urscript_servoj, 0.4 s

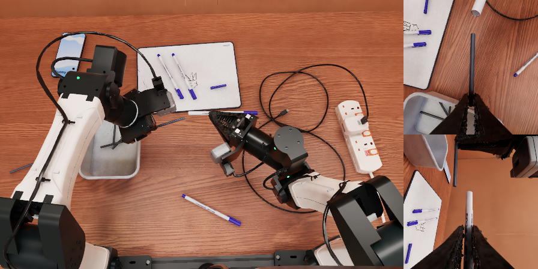R joints 25 91 23 65 -29 -90, 324 -12 182, 60 80 -4, 4 2 100, 8. L joints -9 93 78 -66 24 61, 310 131 170, 8 -42 -90, -95 -30 5, 4. Camera 7 24 905, 35 -1 -93, -3 -100 0
servoj([0.4447, 1.5962, 0.3948, 1.1423, -0.5060, -1.5715]) # right
rq_move(234) # right
servoj([-0.1596, 1.6282, 1.3643, -1.1447, 0.4111, 1.0719]) # left
rq_move(244) # left

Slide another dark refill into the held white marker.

servoj([0.4302, 1.5923, 0.3571, 1.1658, -0.5317, -1.5447]) # right
rq_move(255) # right
servoj([-0.1787, 1.5746, 1.3566, -1.1300, 0.4028, 1.0226]) # left
rq_move(255) # left
